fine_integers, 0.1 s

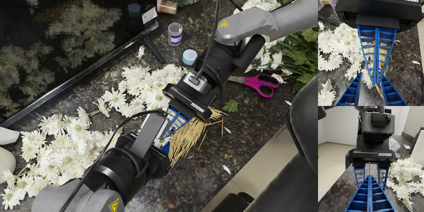R 288 66 147, -21 96 -18, 97 23 10, 1. L 294 71 101, 22 -72 -66, -96 -29 1, 35. Camera 144 200 675, 35 -29 -89, -65 -76 0
28783,6630,14660,-10981,-15253,-10390,56,29352,7121,10147,19948,-14695,9032,3456

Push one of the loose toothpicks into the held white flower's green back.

28812,6610,14248,-10974,-15238,-10370,0,29347,7134,10130,19946,-14699,9044,3274
